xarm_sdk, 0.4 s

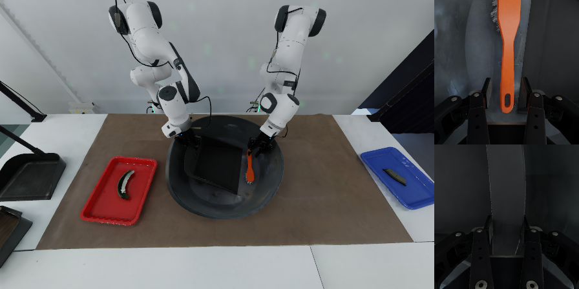R 489 -137 100, 5 18 -98, -21 -96 -18, 40. L 513 193 62, 27 -38 -89, -8 -92 37, 45. Camera 977 -40 803, -58 4 -81, 3 100 3
right.set_servo_cartesian([489.4, -137.1, 99.9, -169.4, -0.7, -12.6])
right.set_gripper_position(388)
left.set_servo_cartesian([512.8, 192.9, 61.9, 157.2, -16.1, 1.7])
left.set_gripper_position(433)

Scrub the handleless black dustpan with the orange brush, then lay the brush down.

right.set_servo_cartesian([487.6, -137.5, 95.8, -169.4, -0.1, -12.6])
right.set_gripper_position(0)
left.set_servo_cartesian([503.1, 186.4, 62.6, 168.4, -21.1, -0.8])
left.set_gripper_position(434)
